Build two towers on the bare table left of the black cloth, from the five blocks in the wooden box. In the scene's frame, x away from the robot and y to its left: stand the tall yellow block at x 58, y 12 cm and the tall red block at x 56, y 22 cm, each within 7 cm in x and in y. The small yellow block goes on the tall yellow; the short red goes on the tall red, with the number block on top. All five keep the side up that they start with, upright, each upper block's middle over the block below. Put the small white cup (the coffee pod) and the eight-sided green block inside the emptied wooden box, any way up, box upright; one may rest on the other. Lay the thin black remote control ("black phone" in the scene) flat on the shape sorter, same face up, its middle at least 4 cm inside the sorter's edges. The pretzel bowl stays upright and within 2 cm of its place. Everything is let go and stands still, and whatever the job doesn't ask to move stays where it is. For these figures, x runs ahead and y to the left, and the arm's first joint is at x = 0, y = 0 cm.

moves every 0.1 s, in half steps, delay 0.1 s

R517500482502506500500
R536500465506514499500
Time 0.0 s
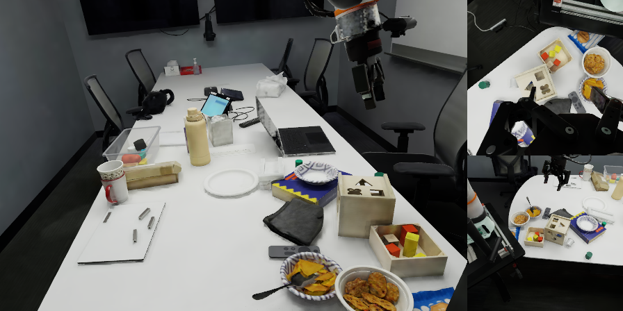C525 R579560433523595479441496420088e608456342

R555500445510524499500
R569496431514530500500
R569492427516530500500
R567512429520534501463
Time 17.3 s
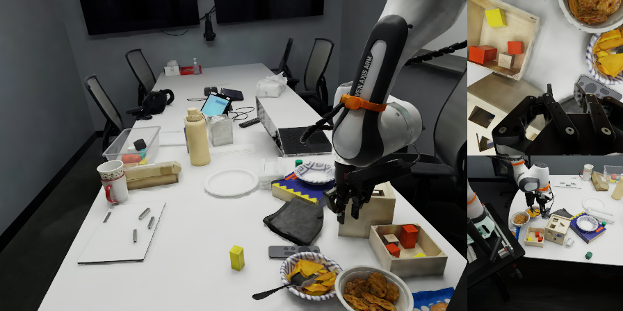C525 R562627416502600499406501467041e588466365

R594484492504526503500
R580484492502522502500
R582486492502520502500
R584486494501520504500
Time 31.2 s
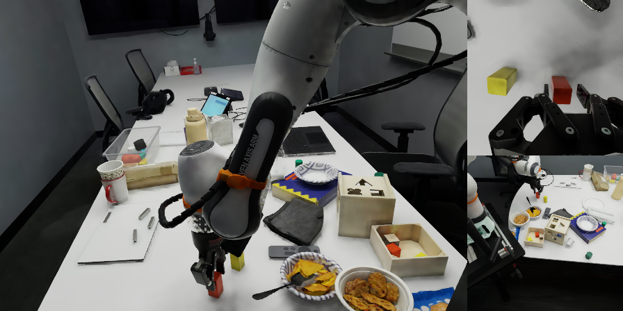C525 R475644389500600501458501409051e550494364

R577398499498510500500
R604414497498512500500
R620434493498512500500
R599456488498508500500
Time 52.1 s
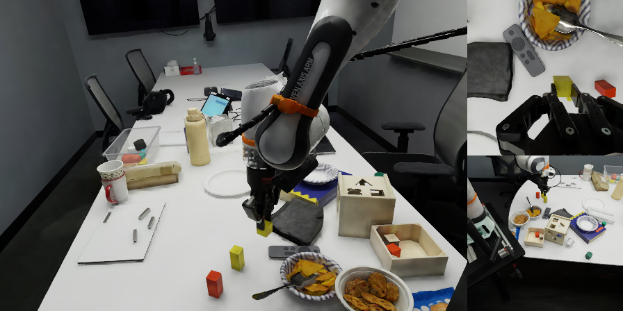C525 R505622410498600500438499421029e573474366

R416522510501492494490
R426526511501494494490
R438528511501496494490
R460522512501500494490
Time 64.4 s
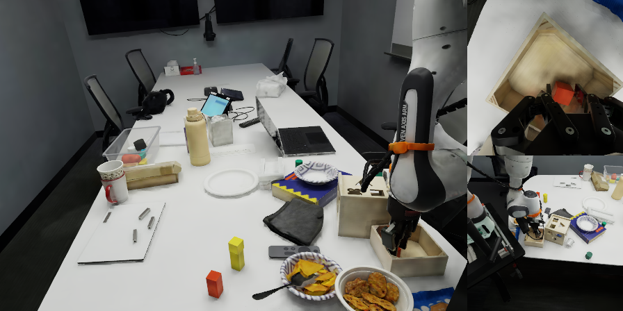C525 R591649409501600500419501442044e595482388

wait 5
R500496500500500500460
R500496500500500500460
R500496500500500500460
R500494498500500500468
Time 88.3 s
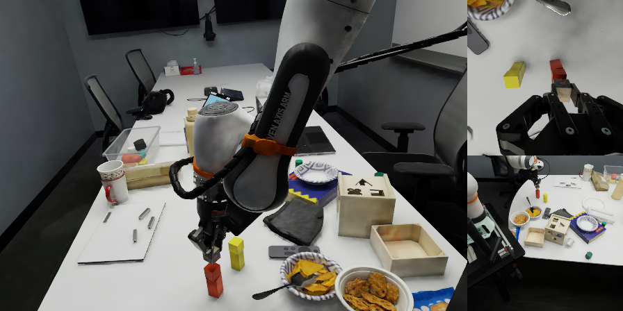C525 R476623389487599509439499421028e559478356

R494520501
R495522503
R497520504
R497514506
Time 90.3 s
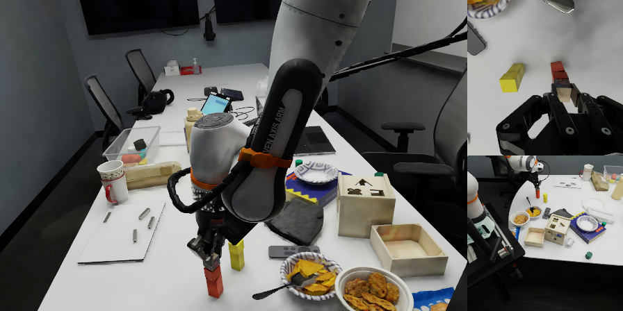C525 R475628389489599510439501421028e556482356

R498506500
R498502500500498502523
R498502498500498502523
R498500498500500502523
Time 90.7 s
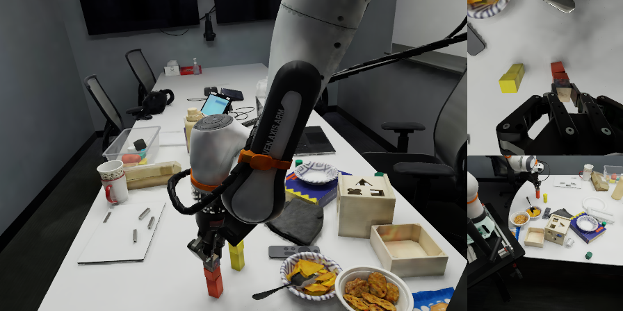C525 R475629389489599510439501421032e555482356

R500500498500500500515
R504472503500498500506
R507442505500496500500
R531432521498490498510
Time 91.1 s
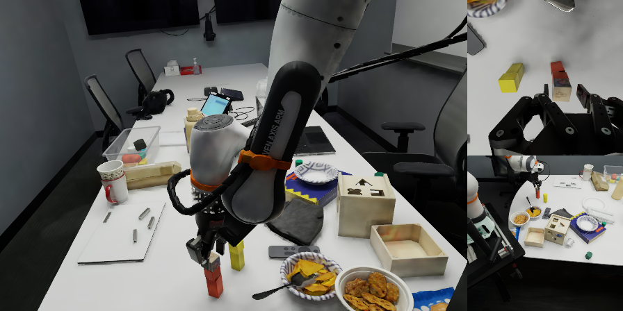C525 R475628390488599510439501421051e556482356

R560430533499484494510
R579438538497482492508
R595454538495478491500
R602466535494474489500
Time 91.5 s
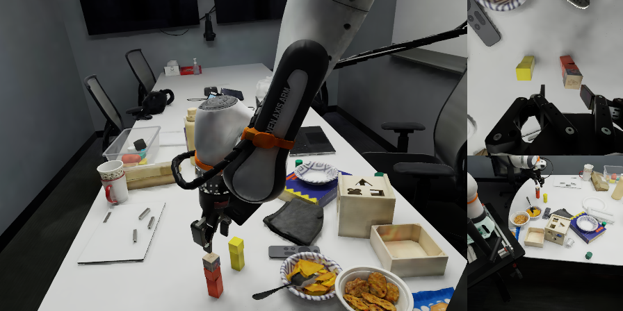C525 R479621397488599511443502418061e561478358

R604474536494472489500
R582478520493478491500
R580480520493476493500
R580484518493474493500
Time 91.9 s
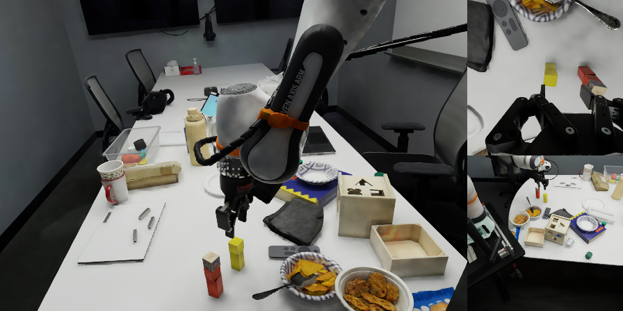C525 R490620405492599509451504413061e568475362

R589486525493470491500
R576486517493476493500
R576494519493476493500
R576502519493474493500
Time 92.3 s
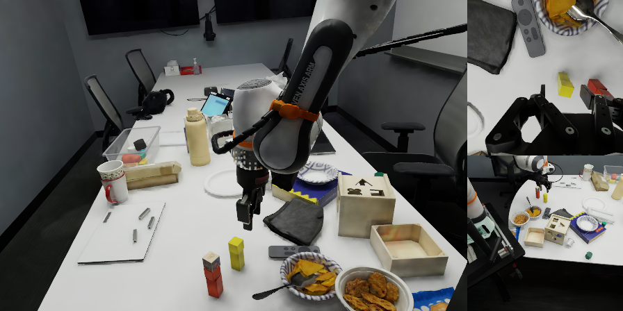C525 R500620412494600507462504408061e573474365

R581512524491472493500
R566508516493478493500
R557528514493478495500
R547544509491478495500
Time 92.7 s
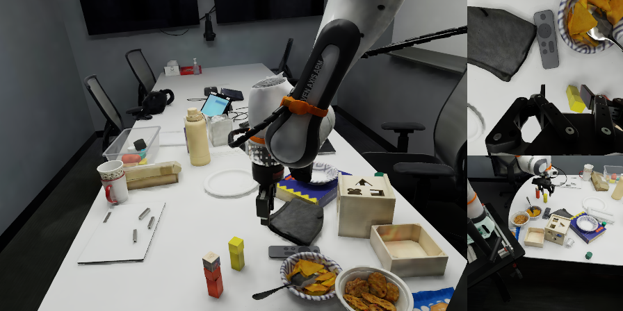C525 R510622418497600505471504404061e576474369

R543556508491476495500
R537554509492478497500
R521550509496482499500
R507542509498484500500
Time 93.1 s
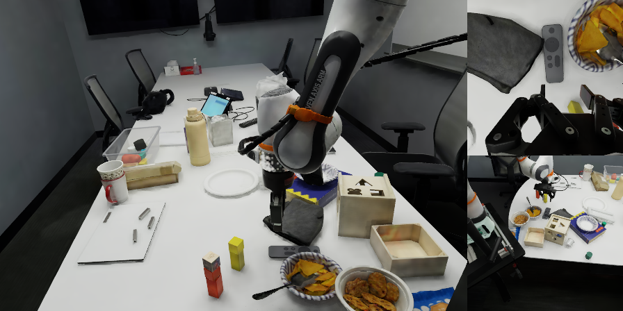C525 R518630419500600502479502402061e576477373

R499536506498488502500
R497530506498488502500
R499526508498490502500
R499522508500490502500
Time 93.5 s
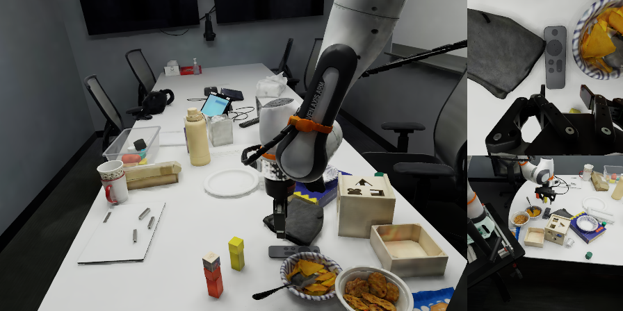C525 R518635419501600500483501401061e574480377

R501520508500492502500
R501518508500492502500
R499518506500492502500
R499512506500492502500
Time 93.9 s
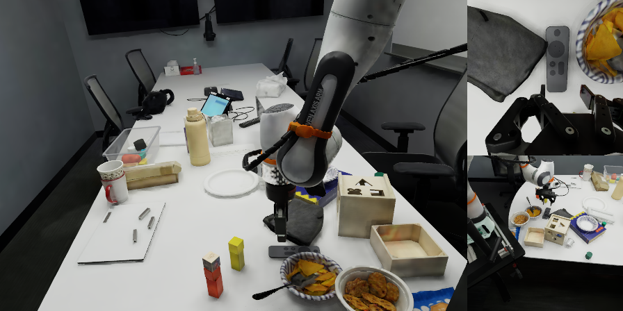C525 R519639420501600500484500401061e573483378

R497506506500492502500
R497502506500494502500
R497498506500494502500
R497498504500494502500
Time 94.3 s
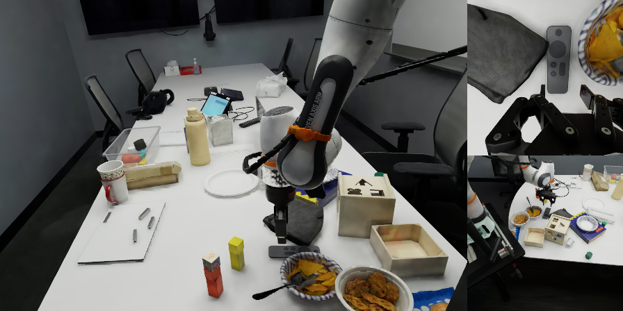C525 R519640420501600500485500401061e573484379

R500498502500494502500
hold
hold
hold
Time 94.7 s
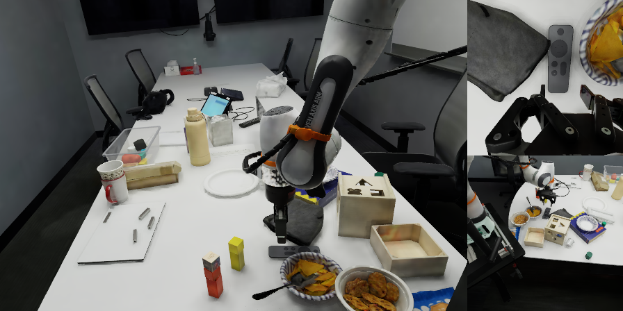C525 R519640420501600500488500401061e573484379

hold
hold
R499500496
R499500496
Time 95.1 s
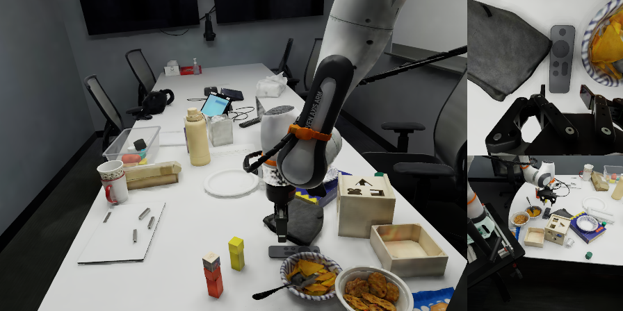C525 R519640421501600500488500401061e573484380

R499500496
R493508495
R487514494500498500500
R488534496
R490548499
R492544503
R495546507
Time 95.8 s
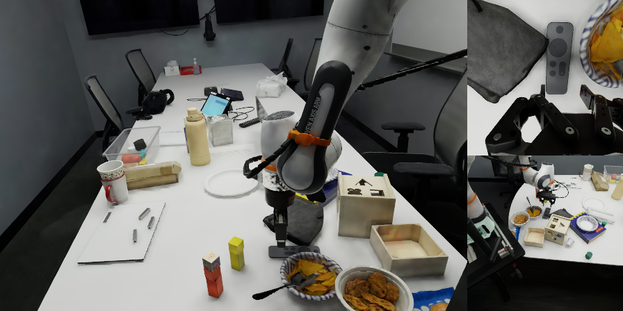C525 R518643419500600499489499401061e572486381

R496542512
R496538514
R496532514
R496526514
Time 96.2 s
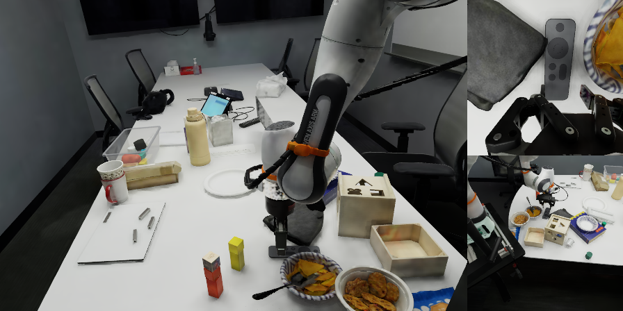C525 R518649419499600498488498401061e570491383

R498522514
R498522512
R498522512
R498522512
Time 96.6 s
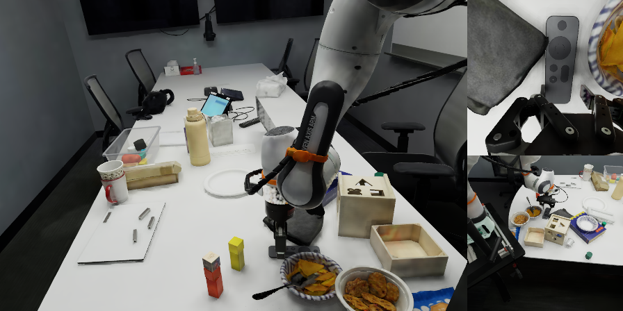C525 R518652419499600498488498401061e568493384

R498518512
R500512512
R500508512
R500504512
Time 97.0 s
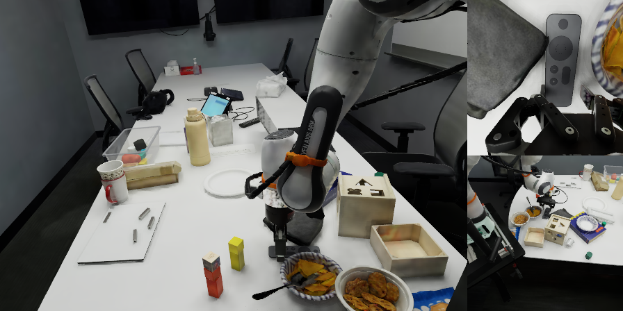C525 R517654419499600498488498401061e568495385

R500502512
R500502512
R499502508
R499502504
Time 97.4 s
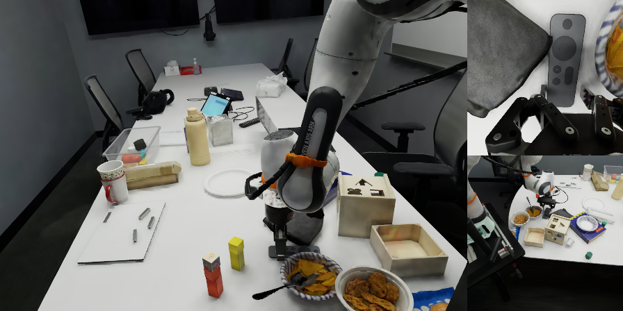C525 R518654420500600500490500401061e567495385

hold
hold
hold
hold
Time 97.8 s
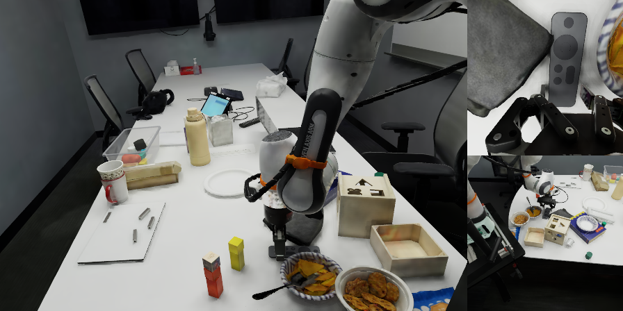C525 R517655420500600501489501401061e566495384

hold
hold
hold
R500500500498500500460
R500498500498500500460
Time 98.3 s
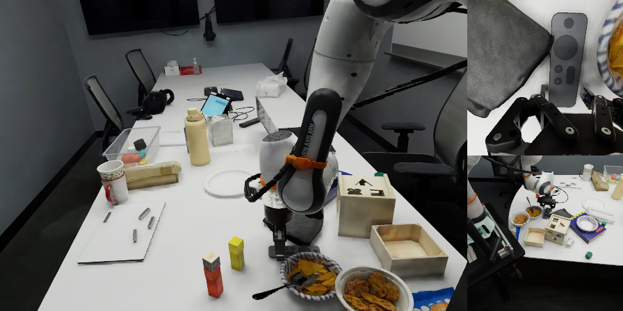C525 R517655420501600501489501401059e566495384

R500498498498500500460
R502498498498500500460
R494478497498500500460
R484458496498500500460
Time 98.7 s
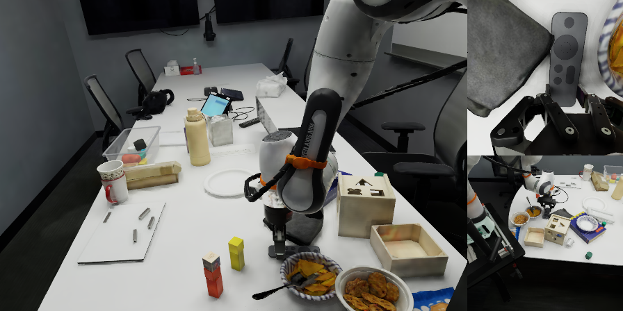C525 R517655420500600501489501401046e566495384

R486418496498502500460
R492382497
R510350501500506500490
R527330498500506500490
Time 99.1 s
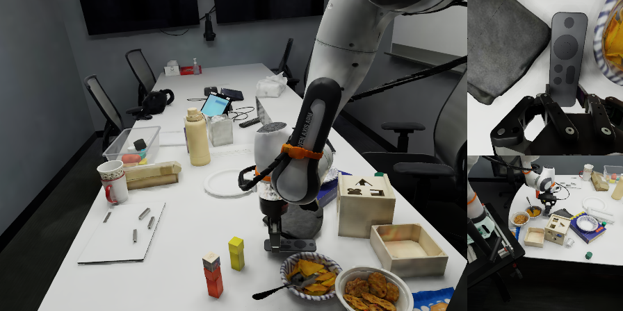C525 R514647422500600501489501401046e569491383

R551328497498508500490
R565330497498506500490
R588348505498504500490
R603362513498504500490
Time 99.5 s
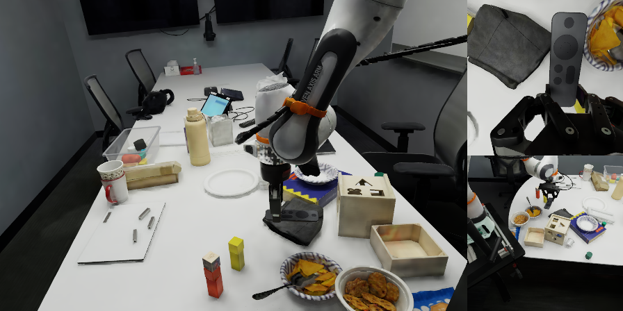C525 R518625426500600501484501401046e579477375

R609396514
R607424516498502502490
R599446513
R569466500
